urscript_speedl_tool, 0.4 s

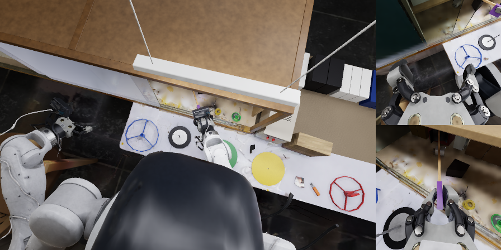R 55 948 242, -27 40 87, 95 0 30, 13. L -414 813 185, 48 60 64, 79 2 -61, 120. Camera 1027, 0 98 18, 100 0 0

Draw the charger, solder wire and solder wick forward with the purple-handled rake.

speedl(in_tool([0.002, 0.001, 0.008, 0.00, -0.06, 0.00]), a=5) # right
rq_move(255) # right
speedl(in_tool([0.000, 0.000, 0.000, 0.00, 0.00, 0.00]), a=5) # left
rq_move(0) # left
